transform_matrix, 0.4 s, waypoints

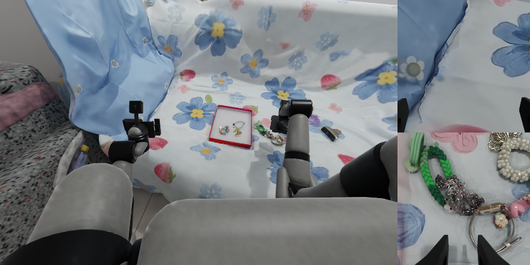R 568 -318 103, 50 -12 -86, -25 -97 -1, 23. L 540 272 181, 93 1 -37, 1 -100 0, 89. Base. Camera 60 62 617, 69 -1 -72, -1 -100 1
right matrix: 0.831 -0.247 0.498 0.568 -0.215 -0.969 -0.122 -0.318 0.513 -0.005 -0.859 0.103; gripper: 0.023
left matrix: 0.372 0.005 0.928 0.540 -0.002 -1.000 0.007 0.272 0.928 -0.005 -0.372 0.181; gripper: 0.089
base: 0.000 0.000 0.000

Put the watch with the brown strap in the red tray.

right matrix: 0.858 -0.263 0.441 0.559 -0.239 -0.965 -0.111 -0.319 0.455 -0.010 -0.890 0.066
left matrix: 0.371 0.005 0.929 0.540 -0.003 -1.000 0.007 0.272 0.929 -0.005 -0.371 0.181
